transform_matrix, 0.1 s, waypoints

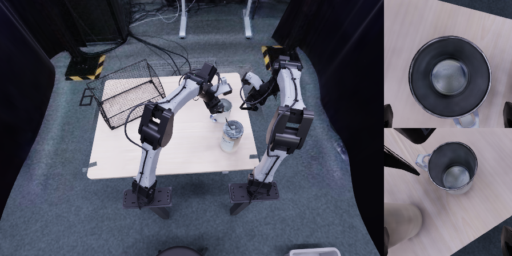R 351 -225 200, 18 54 -82, 83 -53 -17, 98. L 393 -104 133, 16 -50 -85, -95 -30 0, 95. Camera -196 25 949, 49 0 -87, -5 -100 -2
right matrix: 0.530 0.828 0.180 0.351 0.651 -0.535 0.538 -0.225 0.542 -0.168 -0.823 0.200; gripper: 0.098
left matrix: 0.255 -0.954 0.155 0.393 -0.813 -0.299 -0.500 -0.104 0.523 0.001 -0.852 0.133; gripper: 0.095

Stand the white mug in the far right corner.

right matrix: 0.166 0.978 0.126 0.383 0.608 -0.202 0.768 -0.198 0.777 -0.051 -0.628 0.160
left matrix: 0.276 -0.936 0.220 0.395 -0.854 -0.344 -0.392 -0.014 0.442 -0.080 -0.894 0.172; gripper: 0.079
